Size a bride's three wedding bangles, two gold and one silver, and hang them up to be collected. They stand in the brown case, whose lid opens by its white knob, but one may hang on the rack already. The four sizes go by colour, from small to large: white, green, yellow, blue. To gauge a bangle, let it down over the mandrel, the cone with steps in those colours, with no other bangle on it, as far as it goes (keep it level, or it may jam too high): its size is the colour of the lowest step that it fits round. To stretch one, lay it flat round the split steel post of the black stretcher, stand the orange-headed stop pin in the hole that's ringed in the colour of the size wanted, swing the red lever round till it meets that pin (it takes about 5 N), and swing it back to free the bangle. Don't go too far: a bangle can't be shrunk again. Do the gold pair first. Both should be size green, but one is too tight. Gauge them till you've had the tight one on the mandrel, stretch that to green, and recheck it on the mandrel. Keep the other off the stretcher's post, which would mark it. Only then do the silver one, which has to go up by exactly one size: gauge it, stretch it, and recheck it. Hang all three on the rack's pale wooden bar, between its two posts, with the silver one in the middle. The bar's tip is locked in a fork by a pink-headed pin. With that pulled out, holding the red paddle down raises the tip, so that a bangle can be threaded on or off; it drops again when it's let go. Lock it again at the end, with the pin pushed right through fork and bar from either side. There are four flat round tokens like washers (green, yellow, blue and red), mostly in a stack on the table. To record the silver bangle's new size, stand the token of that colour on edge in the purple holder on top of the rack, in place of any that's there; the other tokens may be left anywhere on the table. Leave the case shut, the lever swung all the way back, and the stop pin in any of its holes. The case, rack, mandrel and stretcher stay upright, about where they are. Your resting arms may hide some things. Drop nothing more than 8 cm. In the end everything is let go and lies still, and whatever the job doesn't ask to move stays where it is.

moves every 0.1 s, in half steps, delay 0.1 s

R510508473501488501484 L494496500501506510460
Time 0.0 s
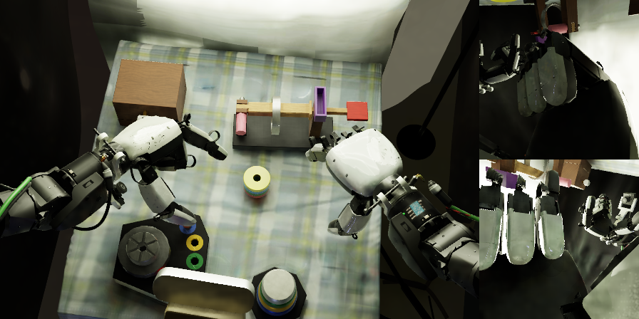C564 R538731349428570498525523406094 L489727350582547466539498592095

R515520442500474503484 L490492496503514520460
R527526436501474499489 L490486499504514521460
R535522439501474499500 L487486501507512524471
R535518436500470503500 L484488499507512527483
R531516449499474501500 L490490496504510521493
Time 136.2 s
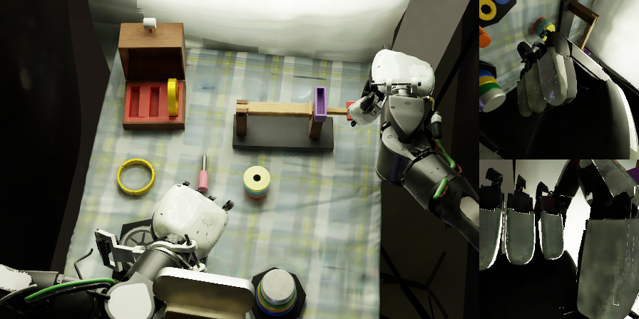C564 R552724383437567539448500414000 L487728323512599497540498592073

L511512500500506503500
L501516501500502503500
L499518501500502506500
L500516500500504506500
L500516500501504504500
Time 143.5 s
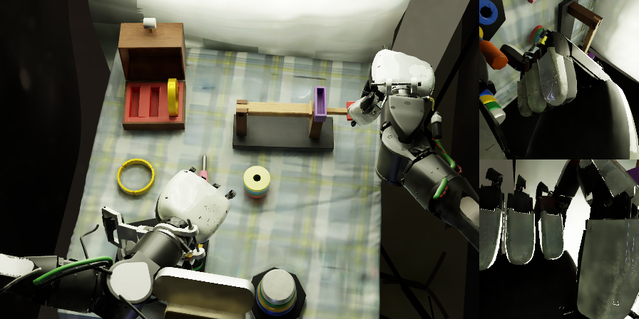C564 R552724383437567539448500414000 L486734332510599499546497589016

L500504500
hold
hold
L500500500500500500533
L500500500500500500533
L500500500500500500524
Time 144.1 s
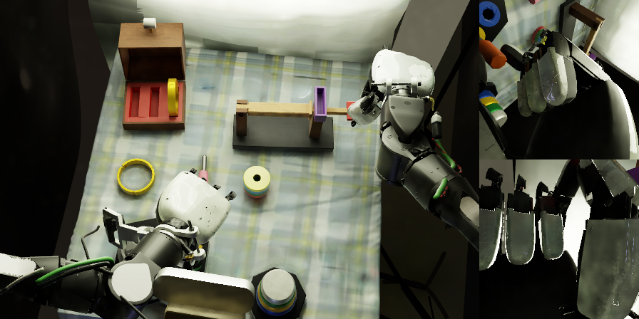C564 R552724383437567539448500414000 L486735332510599499546497589023

L501500499500500500514
L501500499500500500509
L500500500500500500507
L500500500500500500506
L499500499500500500505
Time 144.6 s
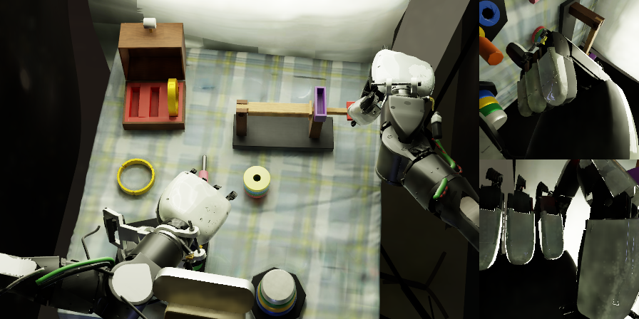C564 R552724383437567539448500414000 L486735332510599499546496589037

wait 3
L507476496
L514452492
L523440472500510494500
L523444455499516490500
L513470436494520492500
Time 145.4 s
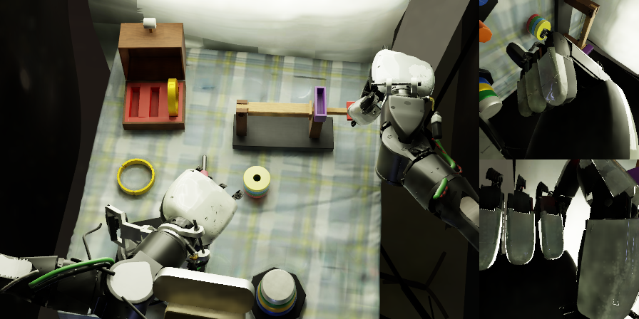C564 R552724383437567539448500414000 L489728328511599498549497587038

L504490428493522493500
L500500426493522493500
L494502429492522494500
L493502436492520497500
L493502448493516499500
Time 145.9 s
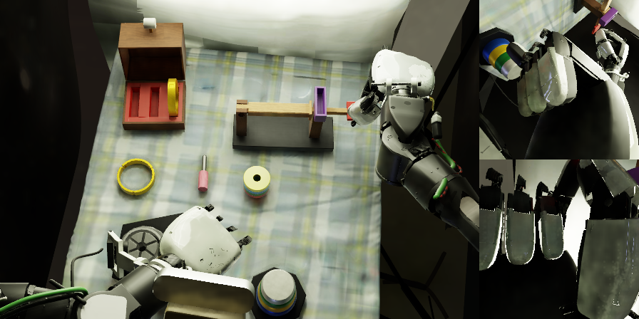C564 R552724383437567539448500414000 L491725312516598489564498577038

L496502459496512499500
L497502472497508500500
L496510482497506500500
L496516490
L492520494499504501500
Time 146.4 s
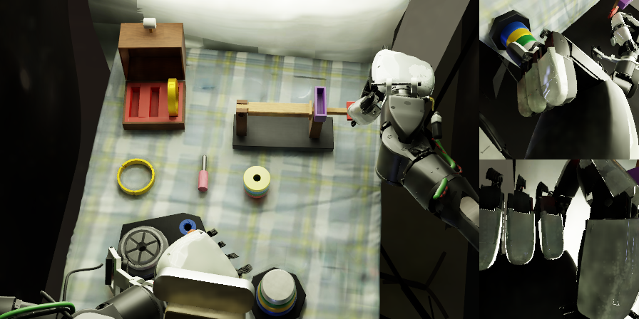C564 R552724383437567539448500414000 L491726304517597485570499571038

L493518496
L493516496499502501500
L493516496497502500500
L496516496497504500500
L496512499
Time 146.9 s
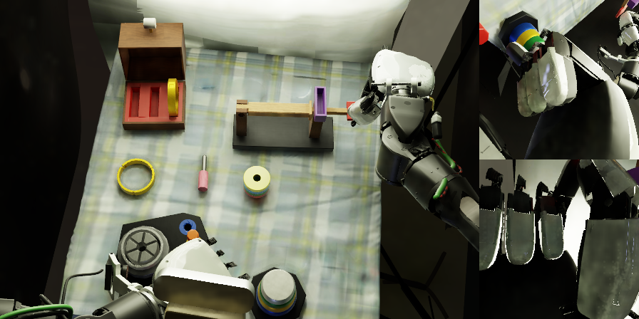C564 R552724383437567539448500414000 L490730302517597483572499569038

L496506501
hold
hold
hold
L497510503
L493516504
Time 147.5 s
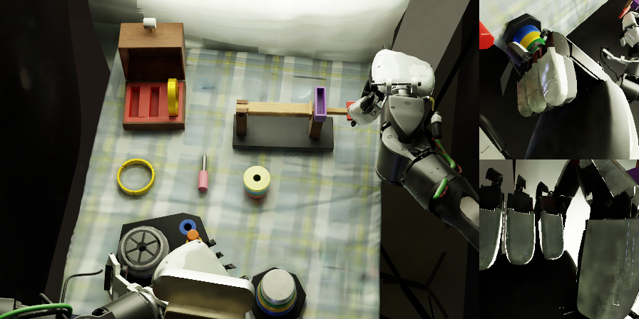C564 R552724383437567539448500414000 L489731302517597483573500569038

L490518504
L493516504
L496516504
L497516503
L496516501
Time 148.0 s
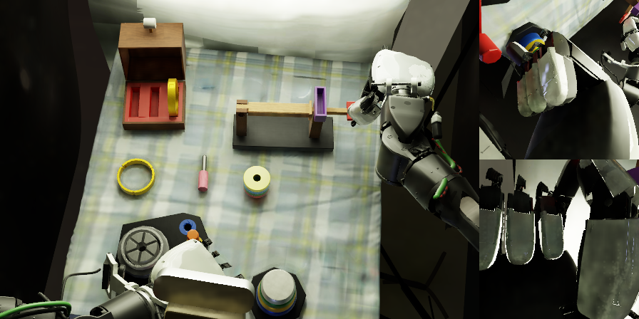C564 R552724383437567539448500414000 L488735304517597483573500569038

L497512500
L499508501
hold
hold
hold
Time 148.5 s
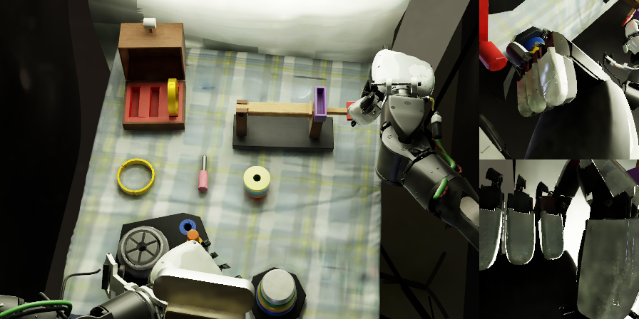C564 R552724383437567539448500414000 L487737304516597482573500569038

L501500499500500500460
L501500499500500500460
L501500499500500500476
L501500499500500500486
L500500497500500500486
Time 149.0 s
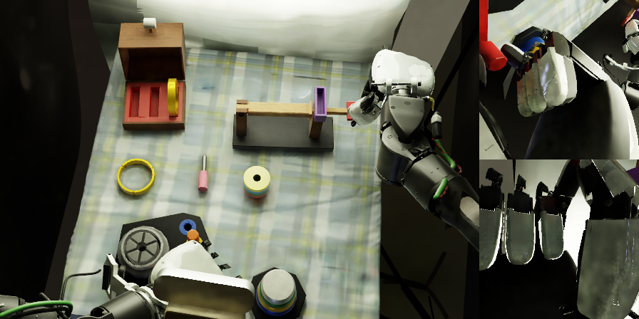C564 R552724383437567539448500414000 L487737304517597483573500569019

L500500500500500500486
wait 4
L511498511500490500490
L524498524500482500490
L533498532501476499490
L535498538501474499490
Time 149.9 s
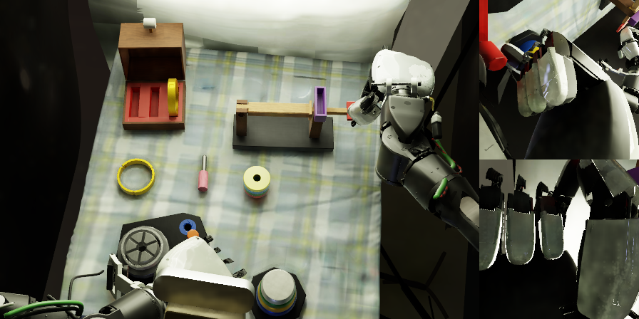C564 R552724383437567539448500414000 L490737306517597483567501574019

L533498541501474499490
L530498544503474497490
L527498544503474497490
L523498545501474499490
L520498548501474499490
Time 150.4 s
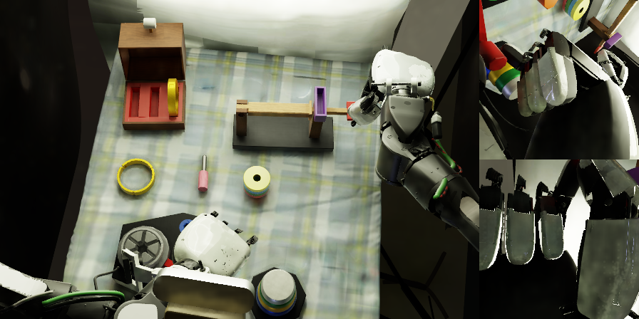C564 R552724383437567539448500414000 L495737315521597488549501587019

L517498548501474499490
L511498531501484499490
L509498531503486500490
L506498537503482500490
L506498540503482500490
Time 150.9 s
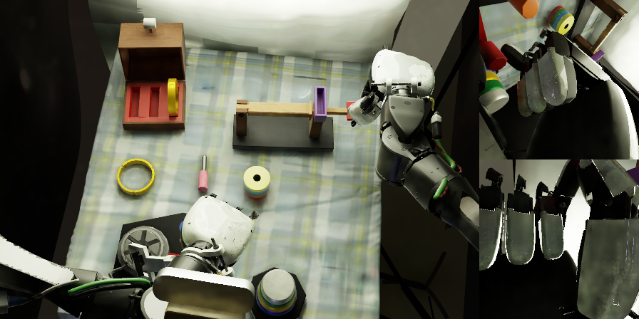C564 R552724383437567539448500414000 L498737322522597491534501594019

L506498534503486497490
L503498531503488497490
L501498530503488500490
L501498527503492500490
L501498524504492499490
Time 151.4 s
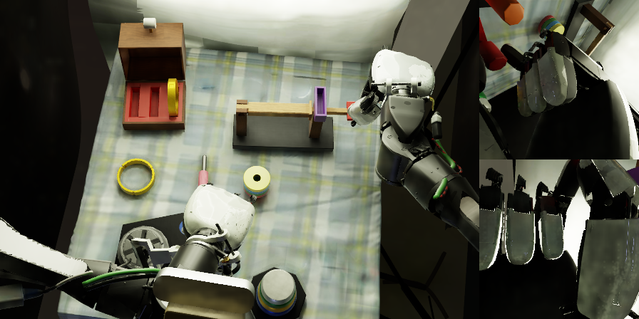C564 R552724383437567539448500414000 L498737326522597493525502597019

L500498525504490499490
L500498528503490500490
L501498524503494500490
L501498518
L500498514
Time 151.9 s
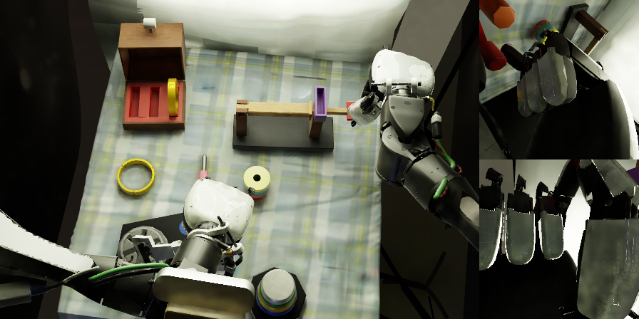C564 R552724383437567539448500414000 L498737329523597494521501598019

L501498513
L500498514
L500498514
L500498511
L500498511
L501498510
L500498511
L501498510
L500498511
L500498511
L501498510
L500498508
L501498510
L497500489503510497490
L497502466503522497490
L496500448500530497490
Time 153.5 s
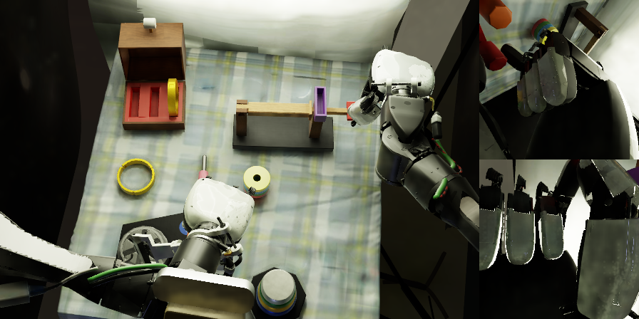C564 R552724383437567539448500414000 L498737329523597495525499597019

L490502436496532499490
L486500435496532499490
L480500435496530501490
L476500436496530501490
L472500438496532501490
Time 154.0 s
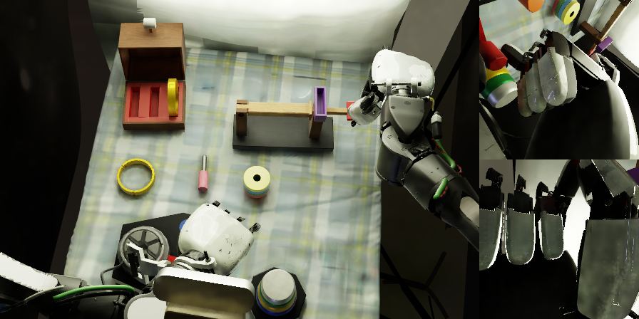C564 R552724383437567539448500414000 L496737317522597490549498587019

L477500458496520501490
L476500465496516501490
L475500466497518500490
L473500465496518501490
L480500475497510503490
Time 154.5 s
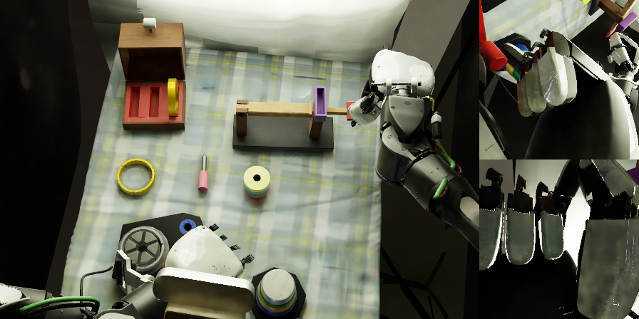C564 R552724383437567539448500414000 L492737309520597486565498576019

L482500479497508503490
L483500480497508500490
L480500480499508501490
L483502483497506503490
L484500484497506503490
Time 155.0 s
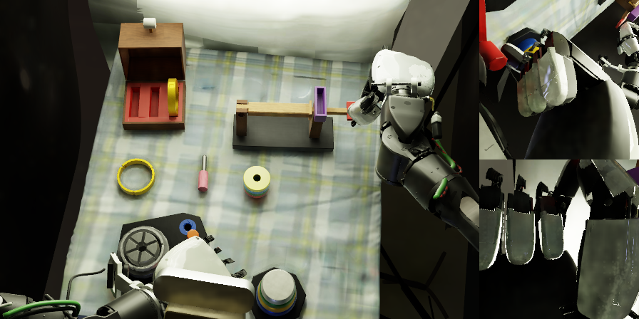C564 R552724383437567539448500414000 L489737305518597484571498571019

L484500484499508501490
L483500483499508501490
L484502487
L492502492
L493500493
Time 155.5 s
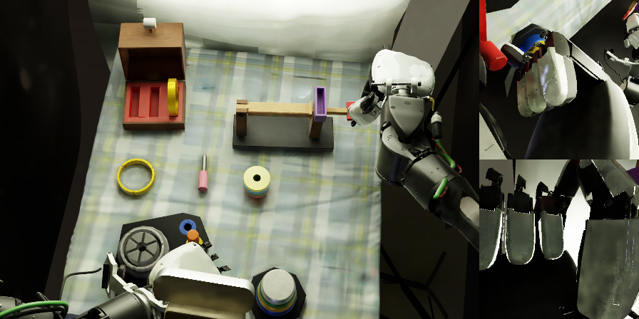C564 R552724383437567539448500414000 L487737304518597484575497566019

L493500493
L492500492
L493500493
L493500493
L493500493
L494500494
L496500496
L496500496
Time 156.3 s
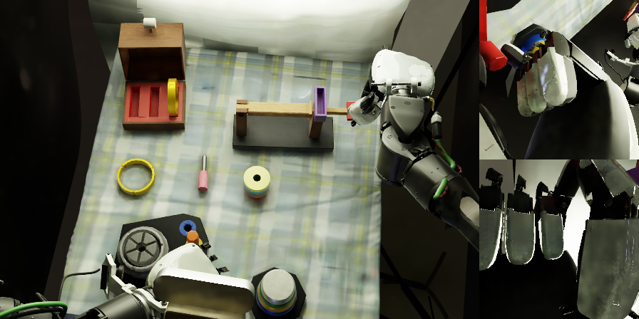C564 R552724383437567539448500414000 L487737303517597484575498566019

L497500494
L496500496
L496500496
L496500496
L496500496
L497500494
L496500496
L496500496497498500540
L497500494497498500540
L499500496499500501540
L506498500500502500540
L506498500499500499536
L504498501500500497526
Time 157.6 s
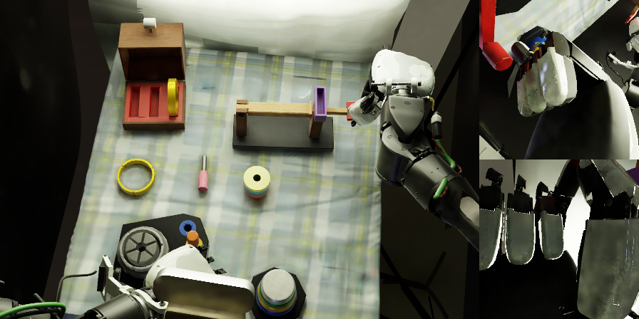C564 R552724383437567539448500414000 L486737303516597482575500567058

L503500500501500499517
L500502500501500501511
L500502500499500501507
L501500499499500499505
L501498501501500499505
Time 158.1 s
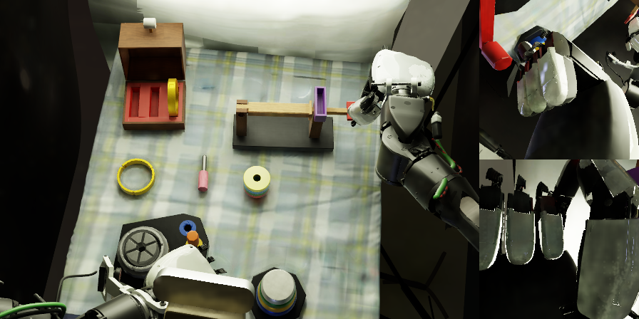C564 R552724383437567539448500414000 L486737303516597482574500567076

hold
hold
hold
L504470496
L508442492
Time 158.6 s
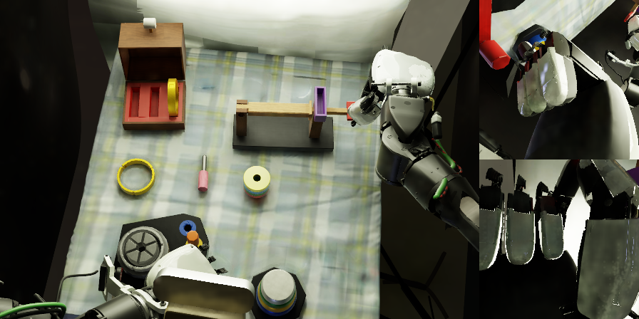C564 R552724383437567539448500414000 L486736302516597482574500567077

L507438504500488492500
L496454518499474487500
L477476534496466490500
L470488544494462489500
L463494551497460489500
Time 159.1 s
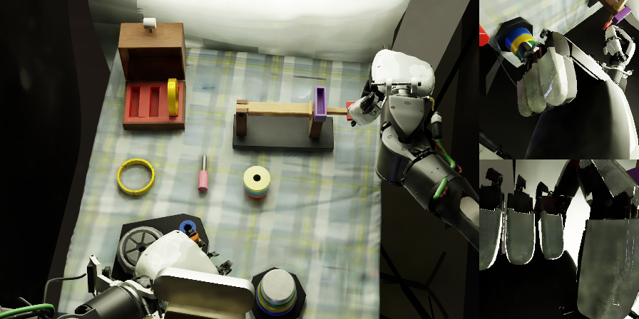C564 R552724383437567539448500414000 L485727304526595481562499578077

L455498557499458490500
L451502558499458490500
L449502559500460492500
L446504557499460493500
L451502552499462490500
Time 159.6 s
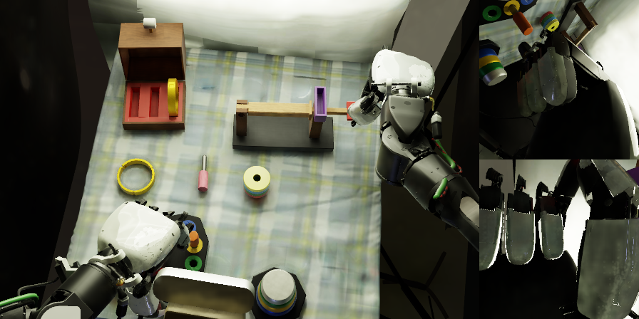C564 R552724383437567539448500414000 L477727316543590489531497595077

L465502535500476494500
L469504528499478496500
L473504527497476492500
L473504527499478493500
L479502518500486497500
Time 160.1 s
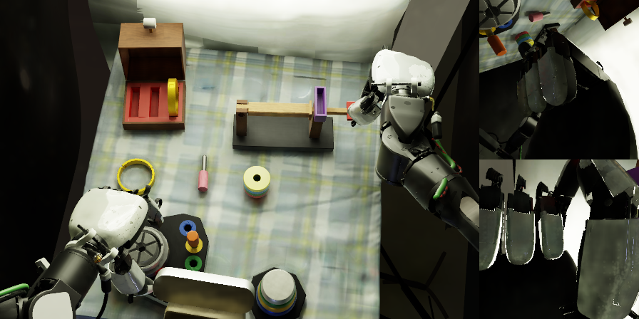C564 R552724383437567539448500414000 L469727324552585497509499600077

L484508513500490497500
L490510510500490497500
L487514510501492499500
L493514507500494497500
L492514506499492499500
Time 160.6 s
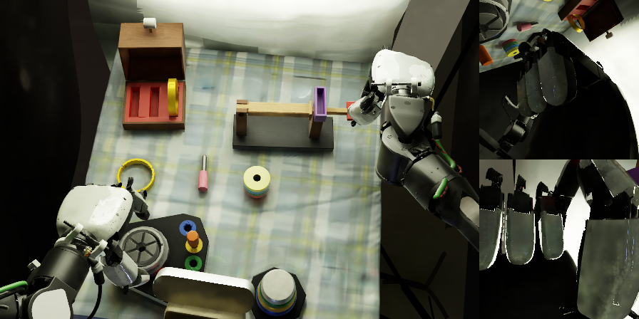C564 R552724383437567539448500414000 L466729327555584502499499600077

L493512507500492497500
L497510506
L497506503
hold
hold
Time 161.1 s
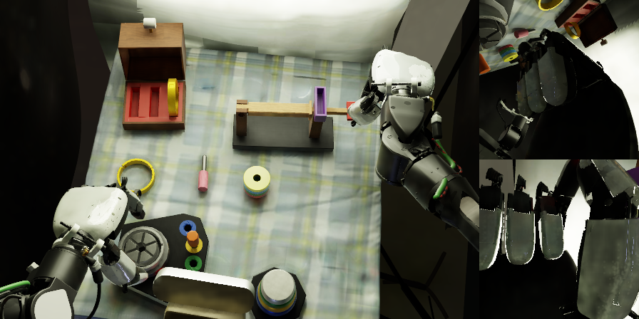C564 R552724383437567539448500414000 L465731328556583504495499600077

hold
L500510500
L501518499499500499500
L501520499
L503516500
L503516500
L501516499
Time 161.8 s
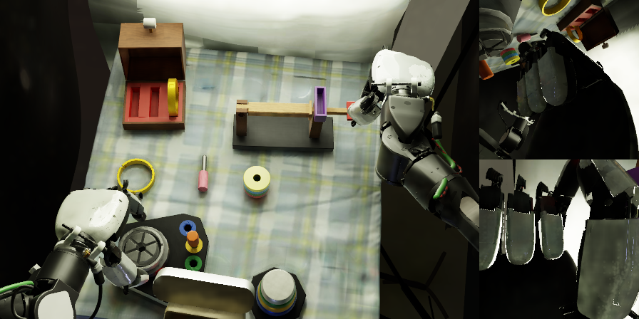C564 R552724383437567539448500414000 L465734328556583504495499600077

L501518499
L501514499
L501508499
L501502499
hold
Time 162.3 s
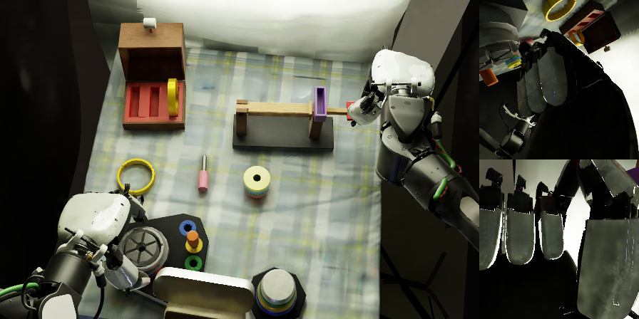C564 R552724383437567539448500414000 L465737328556583503495500600077

hold
L501500501500500500475
L501500501500500500475
L500500500500500500484
L500500500500500500494
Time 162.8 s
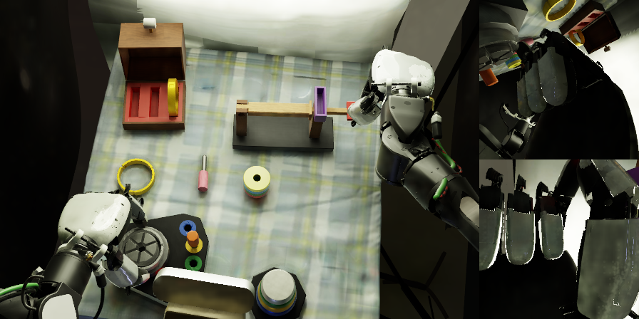C564 R552724383437567539448500414000 L465737328556583503495500600065

L500500500499500501494
L500500500500500500494
L500498500500500500504
hold
hold
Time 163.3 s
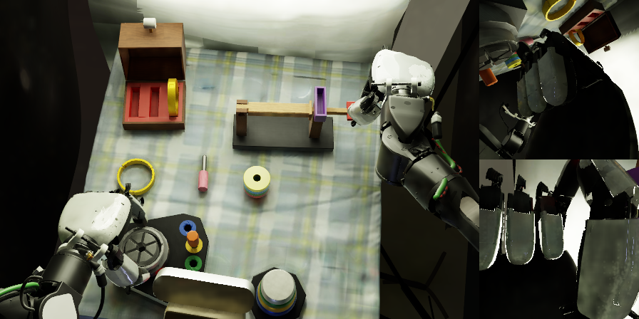C564 R552724383437567539448500414000 L465737328556583503495499600065

hold
hold
L503474500
L503450500
L530448496501512499500
L555460490504522499500
